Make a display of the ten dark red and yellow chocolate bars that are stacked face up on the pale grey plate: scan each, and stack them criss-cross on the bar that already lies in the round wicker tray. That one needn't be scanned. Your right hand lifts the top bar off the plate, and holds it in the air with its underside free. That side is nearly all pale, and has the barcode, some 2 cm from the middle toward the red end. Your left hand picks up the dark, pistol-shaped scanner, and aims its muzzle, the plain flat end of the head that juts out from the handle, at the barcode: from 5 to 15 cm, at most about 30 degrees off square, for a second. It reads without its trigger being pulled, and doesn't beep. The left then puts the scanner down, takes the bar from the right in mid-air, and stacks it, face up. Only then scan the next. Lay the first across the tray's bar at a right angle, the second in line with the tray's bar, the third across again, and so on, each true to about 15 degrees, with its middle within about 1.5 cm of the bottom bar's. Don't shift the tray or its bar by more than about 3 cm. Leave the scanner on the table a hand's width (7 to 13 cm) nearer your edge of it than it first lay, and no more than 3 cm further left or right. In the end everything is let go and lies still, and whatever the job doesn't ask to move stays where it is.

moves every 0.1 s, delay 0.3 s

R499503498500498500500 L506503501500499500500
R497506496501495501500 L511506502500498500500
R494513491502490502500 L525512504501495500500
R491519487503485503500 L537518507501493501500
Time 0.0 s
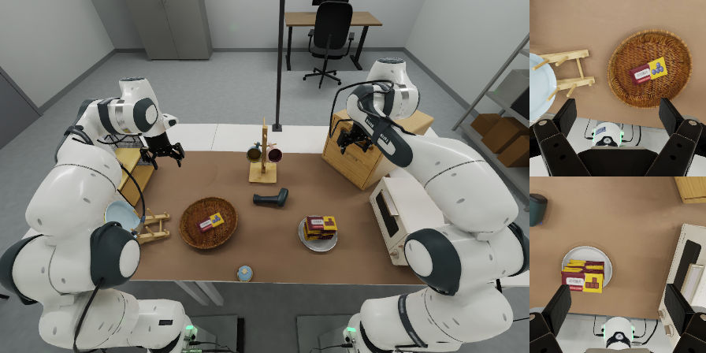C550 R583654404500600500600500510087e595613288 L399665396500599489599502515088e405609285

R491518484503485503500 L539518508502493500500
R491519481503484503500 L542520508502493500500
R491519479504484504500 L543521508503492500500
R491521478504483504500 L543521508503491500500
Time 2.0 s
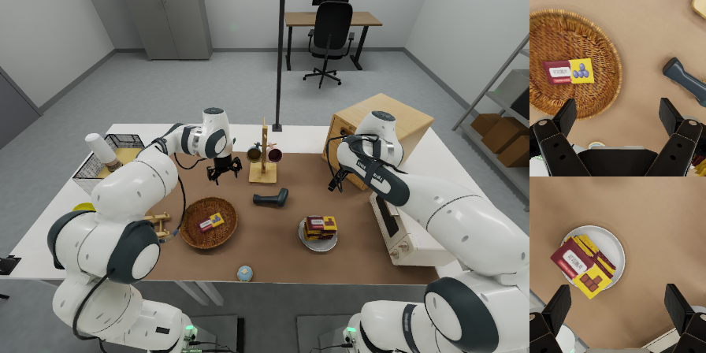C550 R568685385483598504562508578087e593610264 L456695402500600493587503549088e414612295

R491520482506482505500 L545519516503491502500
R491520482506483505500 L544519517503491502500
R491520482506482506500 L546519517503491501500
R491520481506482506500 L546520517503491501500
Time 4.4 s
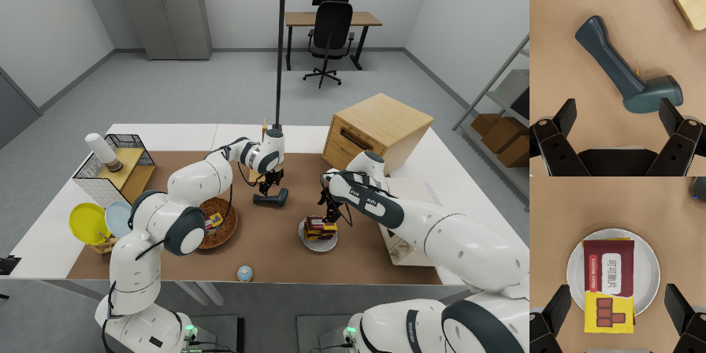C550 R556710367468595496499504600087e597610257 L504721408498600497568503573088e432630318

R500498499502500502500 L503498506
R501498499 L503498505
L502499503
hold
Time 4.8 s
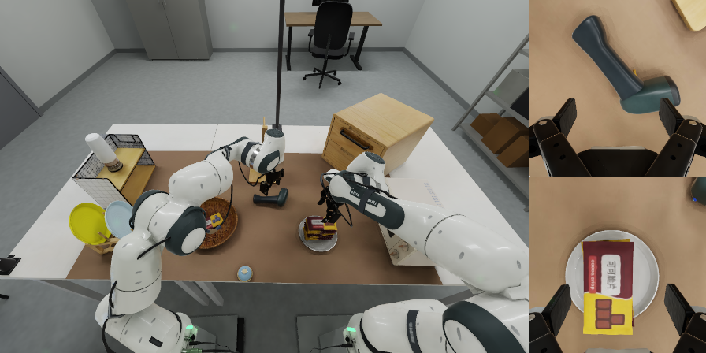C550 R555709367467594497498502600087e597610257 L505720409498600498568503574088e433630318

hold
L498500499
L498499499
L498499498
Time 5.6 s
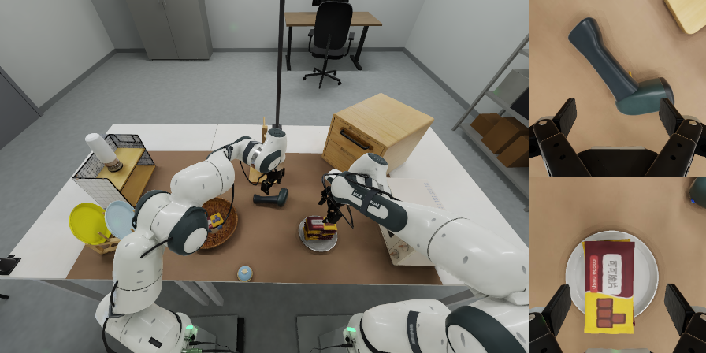C550 R556709367466594498498501600087e597610256 L505720410497600499567503574088e433631319

R507508499
R517517497
R523523496
R522521496
R519521496
R516519497
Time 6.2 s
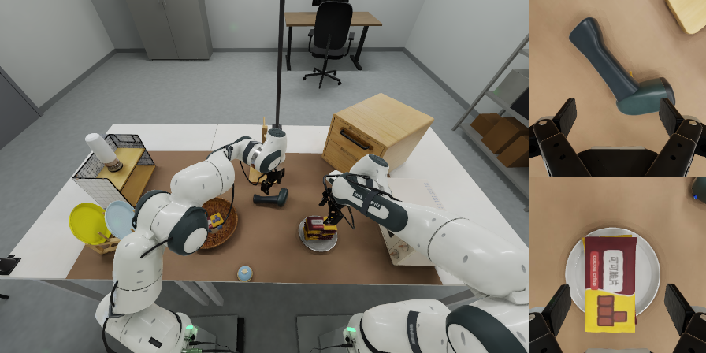C550 R559712366466594498498501600087e598610256 L505720410497600499567503574088e433631319

R514518498
R513517499
R509515500
R507513501
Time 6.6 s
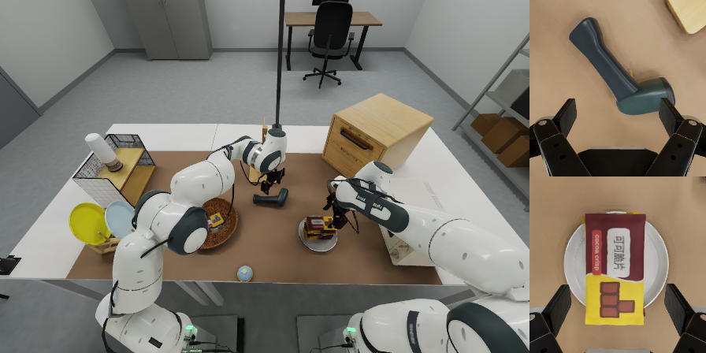C550 R563718365466594498498501600087e598610256 L505720410497600499567503574088e433631319

R504512501
R504512502
R504512502
R503511502
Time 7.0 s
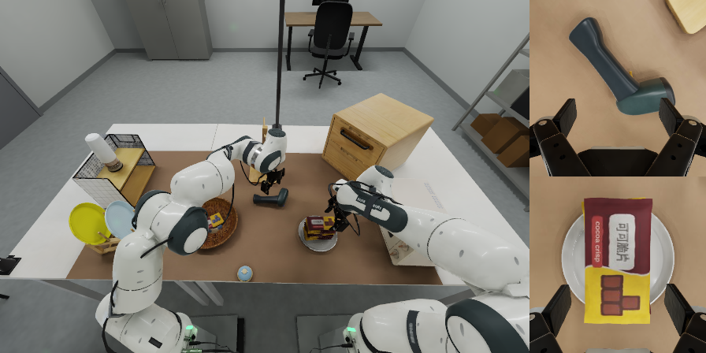C550 R565722364466594498498501600087e598610257 L505720410497600499567503574088e433631319

R503508502
R502505502
R502503501
R502501501
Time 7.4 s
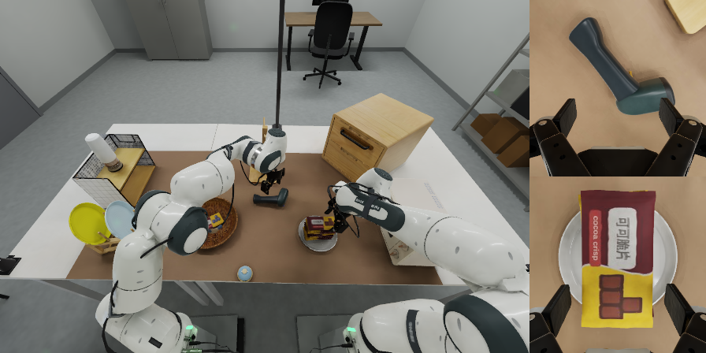C550 R565725364466594498498501600087e598610258 L505720410497600499567503574088e433631319

R502501501
R502501501
hold
hold
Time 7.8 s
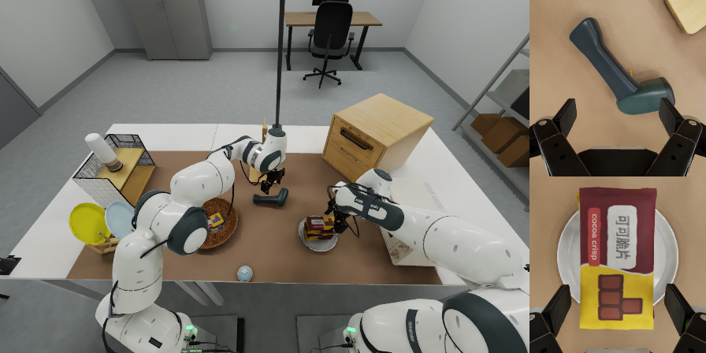C550 R566725364466594498498501600087e598610259 L505720410497600499567503574088e433631319

hold
hold
hold
hold
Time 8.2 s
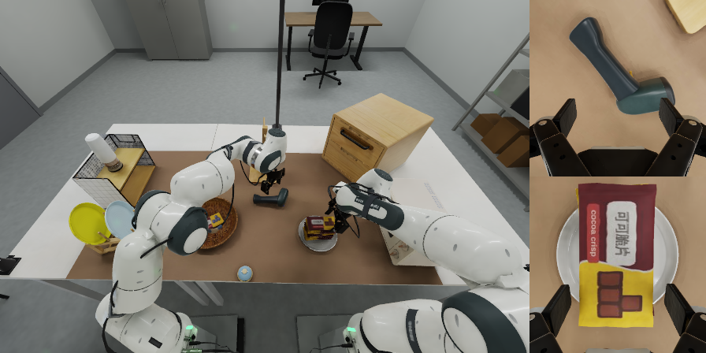C550 R566725364466594498498501600087e598610259 L505720410497600499567503574088e433631319

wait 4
R499499501
R499498500
R499498500
R499498500
R499498500
R499498500
R499498500500501500460
R500498500500501500460
R500498499500501500460
R500499499500501500460
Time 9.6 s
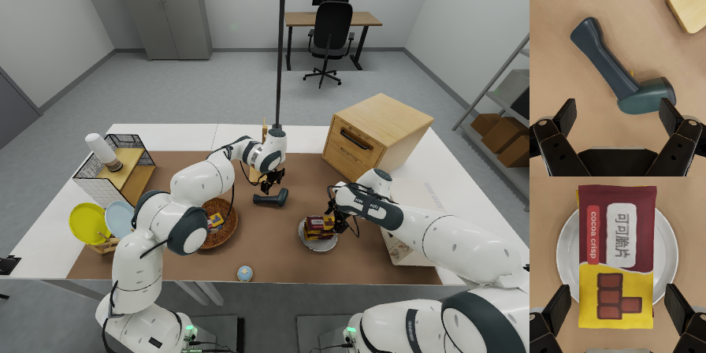C550 R566725364466594498498501600085e598610259 L505720409497600499567503574088e433631319

R500499499500501500460
R500499499500501500460
R500499499500501500460
hold
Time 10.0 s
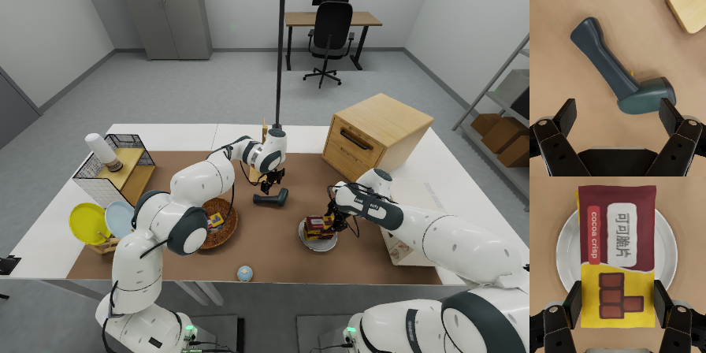C550 R566725365466594498498501600066e598610259 L505720409497600499567503574088e433631319

hold
hold
hold
R499488499 L500502501501495499500
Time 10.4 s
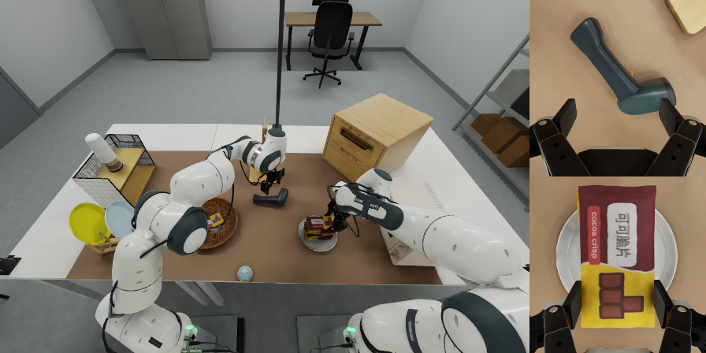C550 R566725365466594498499501600066e598610259 L505720410497600499567503574088e433631319

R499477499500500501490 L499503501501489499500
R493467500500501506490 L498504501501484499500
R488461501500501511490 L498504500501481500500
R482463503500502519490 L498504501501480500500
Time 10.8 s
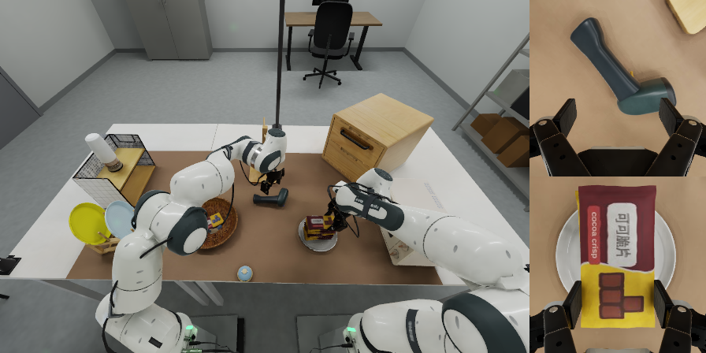C550 R566723365466594499500501600066e598610257 L505720410497600499566503575088e433631319

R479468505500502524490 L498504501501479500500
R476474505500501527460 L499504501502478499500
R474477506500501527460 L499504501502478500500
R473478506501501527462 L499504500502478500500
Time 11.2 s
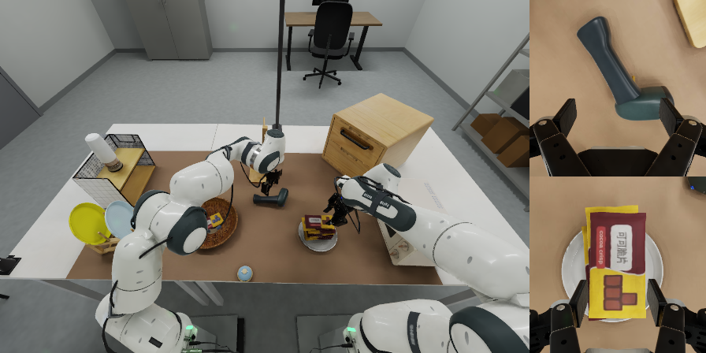C550 R561712366453588503505499600048e599611253 L503722410497600498552503585088e433631319

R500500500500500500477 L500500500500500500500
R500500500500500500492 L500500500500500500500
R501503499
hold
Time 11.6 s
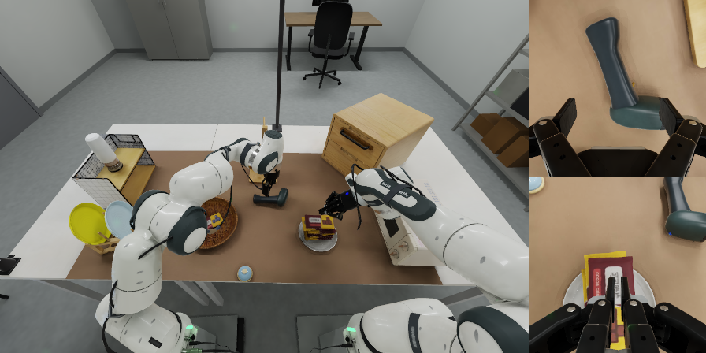C550 R555705368434575507510499600000e602611253 L502723410497600498538503592088e433630318

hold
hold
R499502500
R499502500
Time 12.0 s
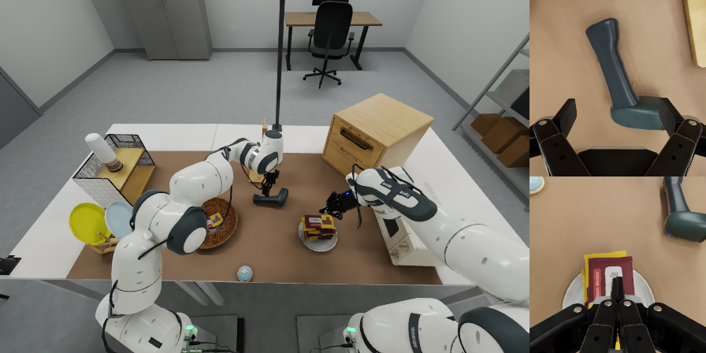C550 R555706368436576507509499600000e602611252 L502723410497600498540503592088e433630318

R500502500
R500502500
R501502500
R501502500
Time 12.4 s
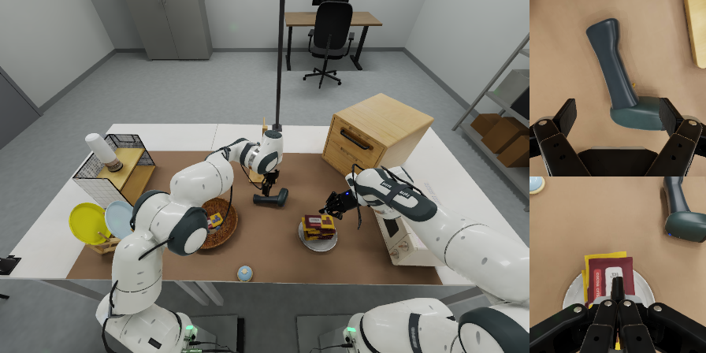C550 R555706368435576507509499600000e602611252 L502723410497600498539503592088e433630318

R501502500
hold
hold
hold
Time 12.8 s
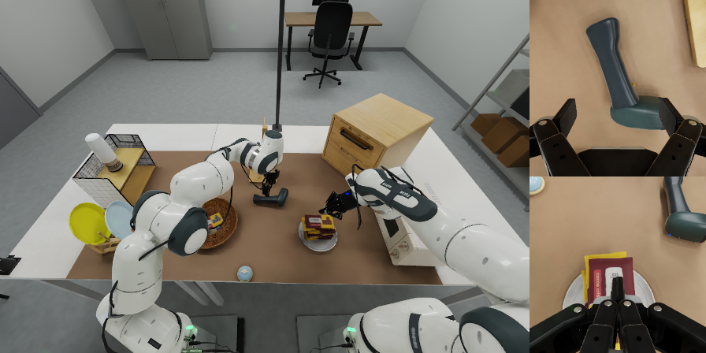C550 R555706368435576507510499600000e602611253 L502723410497600498539503592088e433630318

hold
R502503500500499497540
R504506500500499495540
R509513499499498489540
R513519498498497484540
R515525497497496479540
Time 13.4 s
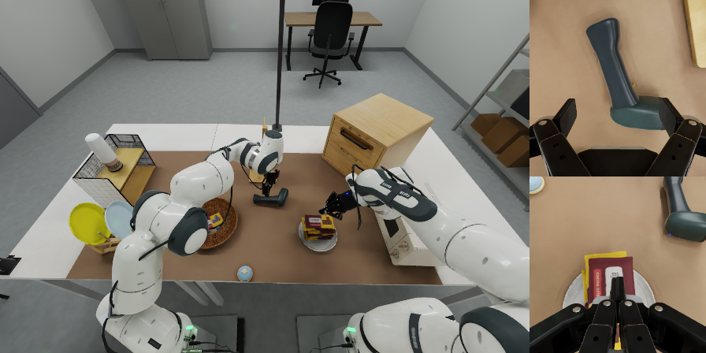C550 R555706368436577507509499600014e602611253 L502723410497600498539503592088e433630318

R517527497497496476540
R514520499498498482538
R512518501499498486526
R512517502499499489515
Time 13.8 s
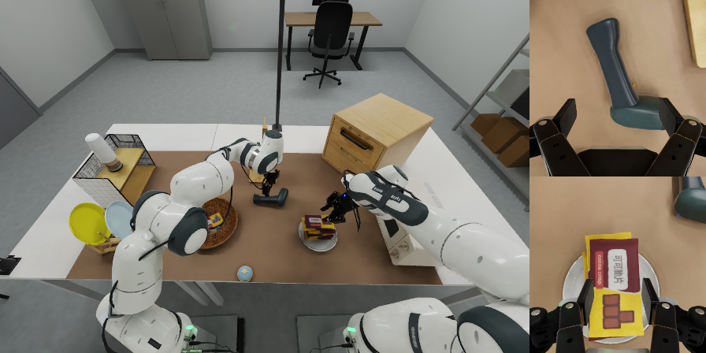C550 R559713366450587503506500600061e601611254 L502723410497600498539503592088e433630318

R513518502499499489500
R510514502499500492500
R508513501499500494500
R506512501499500496500
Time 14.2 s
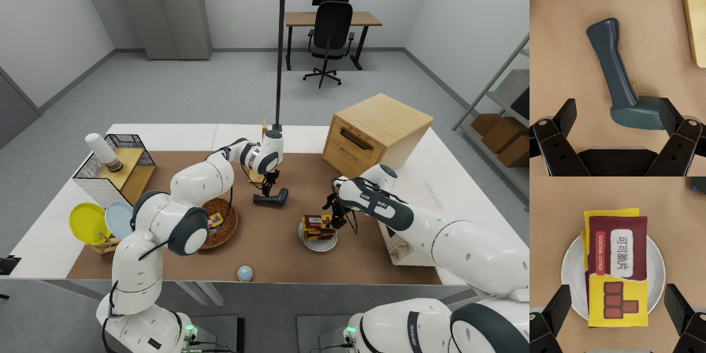C550 R561718366461592501504501600087e599610256 L502723410497600498539503592088e433630318

R506512501499500496500
R506512500500500497500
R506512500500500497500
R506512500
